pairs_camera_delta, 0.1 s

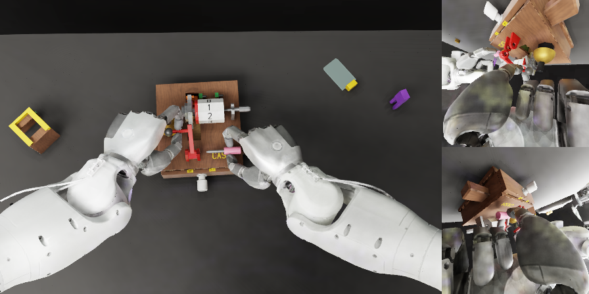R 15 7 970, -52 0 86, 2 100 1, 11, tips -45 -82 191, -42 -100 190, -23 -75 100, -5 -78 94, 15 -85 83. L -75 -30 936, 49 -9 87, -11 -99 -4, 4, tips -36 90 189, -36 101 188, -17 77 102, 2 78 96, 21 80 84. Camera 1026, 0 -23 -97

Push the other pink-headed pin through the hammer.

R: position x=-3 y=+1 z=+2 rotation rx=+0.1 ry=-0.2 rz=-0.1 grip=-11 index index_x=+0 index_y=+0 index_z=+0 | L: position x=+0 y=+0 z=+0 rotation rx=+0.0 ry=+0.1 rz=+0.0 grip=-4 thumb thumb_x=+0 thumb_y=+0 thumb_z=+0 index index_x=+0 index_y=+0 index_z=+0 middle middle_x=+0 middle_y=+0 middle_z=+0 little little_x=+0 little_y=+0 little_z=+0
